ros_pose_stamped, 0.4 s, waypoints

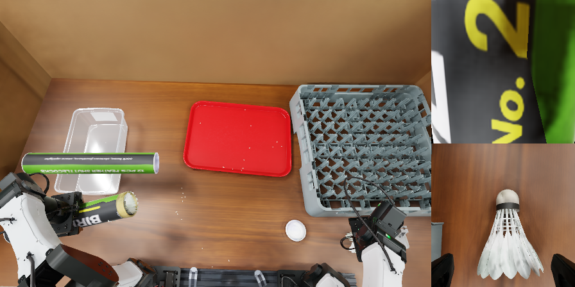R 129 -421 73, 4 -45 -89, -100 -6 -1, 74. L 162 449 134, 0 -7 -100, 98 19 -1, 68. Camera 75 54 891, 41 0 -91, 3 -100 1
right_pose: {position: {x: 0.1294, y: -0.4207, z: 0.0729}, orientation: {x: 0.708, y: -0.667, z: 0.172, w: 0.153}}
right_gripper: {position: 0.0737}
left_pose: {position: {x: 0.1619, y: 0.4487, z: 0.1344}, orientation: {x: 0.636, y: 0.771, z: -0.027, w: 0.021}}
left_gripper: {position: 0.0683}

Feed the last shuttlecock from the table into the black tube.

right_pose: {position: {x: 0.1260, y: -0.4185, z: 0.0441}, orientation: {x: 0.715, y: -0.663, z: 0.160, w: 0.153}}
right_gripper: {position: 0.0739}
left_pose: {position: {x: 0.1610, y: 0.4494, z: 0.1344}, orientation: {x: 0.636, y: 0.771, z: -0.028, w: 0.020}}
left_gripper: {position: 0.0275}
